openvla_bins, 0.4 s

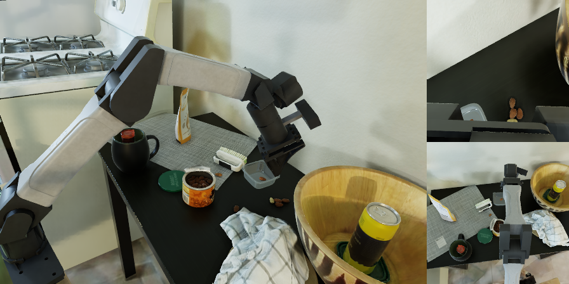R 157 70 700, 50 72 49, 4 54 -84, 29. Camera 503, 6 -85 -52

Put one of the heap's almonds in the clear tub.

132 152 116 126 97 112 100
